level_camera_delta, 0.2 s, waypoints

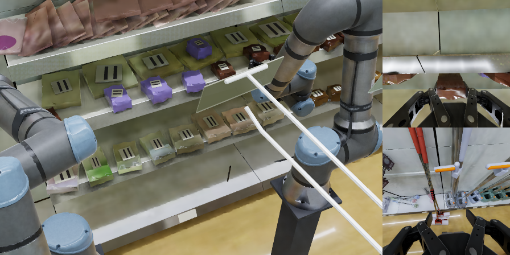R -202 752 278, 19 87 -45, -92 0 -39, 87. L 252 1034 1489, -41 -5 91, -91 -1 -41, 66. Camera 1080, 0 69 73, 100 0 0

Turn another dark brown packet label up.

R500500500500500500501 L501521498510500503460
